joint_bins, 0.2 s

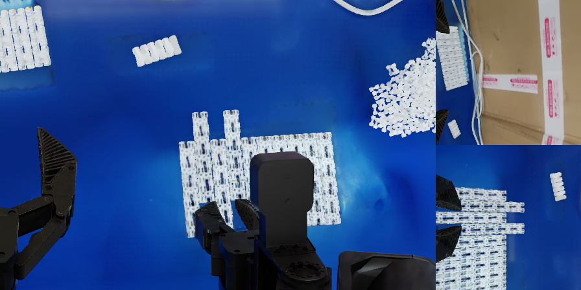R joints 9 -21 61 -104 -57 16 -69, 173 -10 17, 42 -2 -91, -4 -100 0, 23. L joints 58 9 5 -144 5 27 -5, 274 226 200, 81 -13 -58, -16 -99 -1, 95. Camera 158 180 847, 10 -22 -97, -14 -97 21

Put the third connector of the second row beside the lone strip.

128 128 128 128 128 128 128 27 128 128 128 128 128 128 128 255
